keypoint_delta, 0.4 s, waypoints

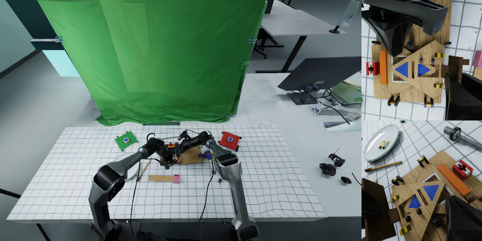R -37 864 499, -77 64 4, 36 38 85, 0. L -70 826 394, 26 96 7, 12 4 -99, 14. Camera 899, -1 76 65, 100 1 0

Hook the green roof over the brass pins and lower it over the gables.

R501482500 L490465498500500504501500495
